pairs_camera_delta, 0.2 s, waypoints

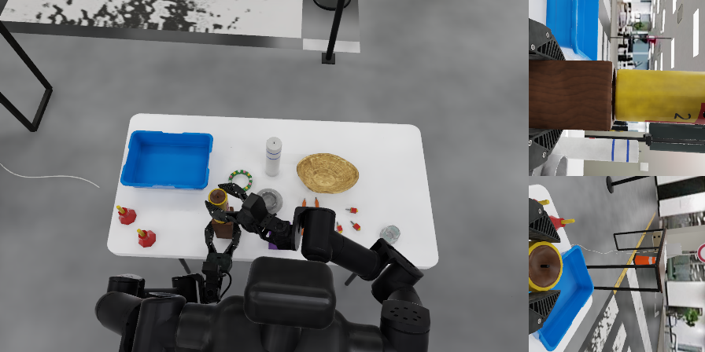R -144 59 1065, -78 -33 53, 56 -74 37, 57. L -138 156 1264, 7 -90 43, 100 6 -3, 65. Camera 1298, 1 -44 -90

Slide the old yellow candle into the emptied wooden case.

R: position x=+0 y=+3 z=+6 rotation rx=-0.2 ry=+0.2 rz=-0.1 grip=-14 | L: rotation rx=+0.0 ry=+0.0 rz=+0.1 grip=-14
